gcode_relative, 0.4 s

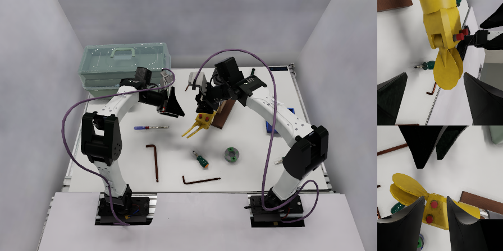R 322 0 243, 15 79 -60, 98 -18 2, 31. L 333 78 181, -2 -91 -42, -47 -36 81, 81. Camera -167 25 946, 50 2 -87, -1 -100 -2

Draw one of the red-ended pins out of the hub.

T1 G91 G1 X1.4 Y0.6 Z-12.8 A0.0 B0.0 C0.5 S29.7
T2 G91 G1 X-12.3 Y-6.3 Z-6.7 A-1.4 B2.3 C-2.4 S81.2
